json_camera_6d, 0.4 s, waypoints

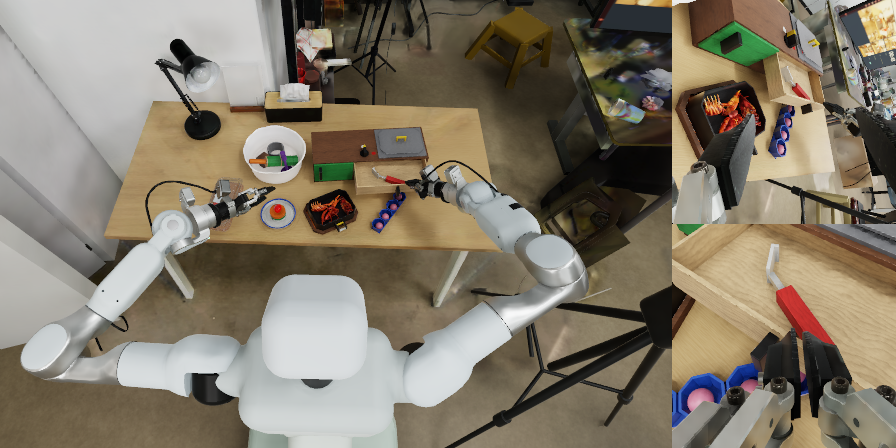R 246 -142 1367, -53 -24 81, 75 -57 33, 8. L -199 -89 1177, 71 -35 60, 49 -36 -79, 60. Camera 1243, 2 -50 -87
{"right": {"position": [0.246, -0.142, 1.367], "rotation": [-0.387, -0.784, -0.485, 0.751, -0.573, 0.327], "gripper": 0.008}, "left": {"position": [-0.199, -0.089, 1.177], "rotation": [-0.500, -0.862, 0.085, 0.491, -0.363, -0.792], "gripper": 0.060}}

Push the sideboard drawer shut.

{"right": {"position": [0.260, -0.118, 1.389], "rotation": [-0.251, -0.851, -0.461, 0.889, -0.391, 0.239], "gripper": 0.007}, "left": {"position": [-0.199, -0.090, 1.177], "rotation": [-0.500, -0.862, 0.084, 0.495, -0.364, -0.789], "gripper": 0.060}}
